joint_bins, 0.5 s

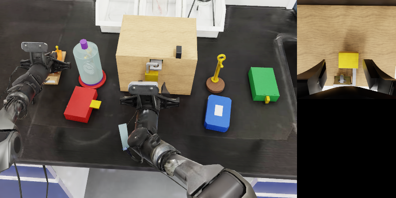R joints 44 139 -99 74 -45 -53, 547 10 116, 98 -1 -21, 1 100 -1, 57. L joints 7 154 -122 63 -7 -61, 705 373 49, 92 0 -40, 0 100 0, 0. Camera 17 -17 816, 56 4 -82, 7 -100 0

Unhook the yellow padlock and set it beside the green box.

128 128 127 128 128 128 167 128 128 128 128 128 128 0
